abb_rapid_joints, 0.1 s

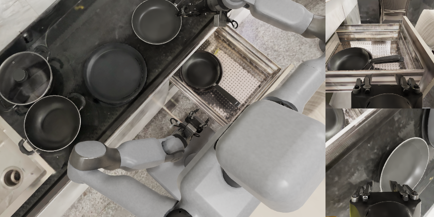R joints -137 0 106 106 -22 30 -46, 508 -392 487, 55 21 -81, 46 73 50, 41. L joints 159 78 -70 -121 -69 -5 -29, 160 -183 279, -1 -80 -60, -100 1 0, 56. Camera 171 96 1491, 12 -13 -98, -74 -67 0
T_ROB_R: MoveAbsJ [-136.6,0.1,105.6,105.6,-21.9,29.9,-46.1], vmax, fine, tool0;
T_ROB_R: g_MoveTo 40.6;
T_ROB_L: MoveAbsJ [159.5,77.5,-70.1,-121.5,-68.9,-4.7,-29.1], vmax, fine, tool0;
T_ROB_L: g_MoveTo 55.7;

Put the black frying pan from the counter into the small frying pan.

T_ROB_R: MoveAbsJ [-137.1,-0.6,105.0,105.2,-22.5,29.2,-45.2], vmax, fine, tool0;
T_ROB_R: g_MoveTo 41.5;
T_ROB_L: g_MoveTo 56.1;
